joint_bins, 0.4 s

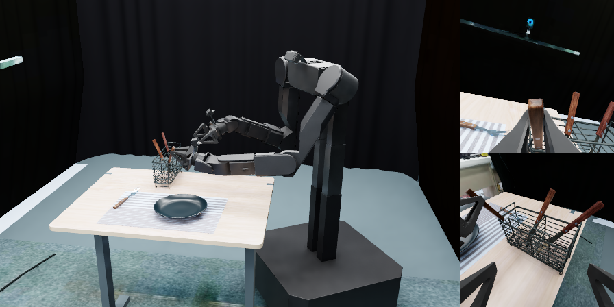R joints 1 5 -1 -114 -6 0 42, 449 -217 183, 95 3 -32, 3 -100 -1, 99. L joints 32 3 -33 55 29 -11 18, 603 -73 183, 80 -54 24, -59 -76 26, 15. Camera 987 1689 829, -32 -88 -34, -94 34 0

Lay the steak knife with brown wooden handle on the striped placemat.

128 128 128 128 128 128 128 253 128 128 128 129 128 129 128 0
